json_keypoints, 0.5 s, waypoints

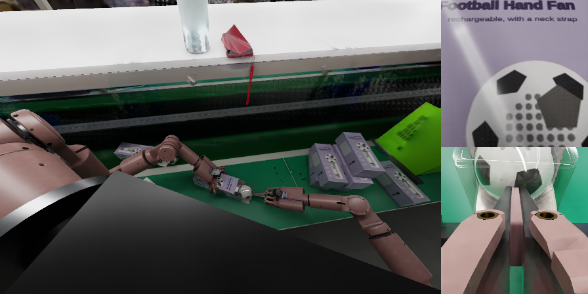R 314 -52 43, 2 82 -58, 100 -2 0, 0. L 318 85 26, -1 -70 -72, -100 1 0, 78. Base. Head 19 53. Camera 57 22 681, 57 21 -79, 33 -94 -1
{"right": {"points": [312.4, -150.1, 111.8, 304.3, -51.9, 42.6, 324.3, -52.2, 42.7]}, "left": {"points": [318.5, 168.4, 112.1, 268.8, 85.1, 26.2, 366.8, 84.0, 26.4]}, "base": [0.0, 0.0, 0.000], "head": [0.340, 0.917]}

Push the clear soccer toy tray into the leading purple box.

{"right": {"points": [312.4, -146.2, 111.5, 304.4, -47.9, 42.4, 324.4, -48.2, 42.5]}, "left": {"points": [317.4, 165.9, 113.6, 269.0, 82.7, 27.8, 363.2, 81.6, 27.6]}, "base": [-0.1, 0.1, 0.000]}
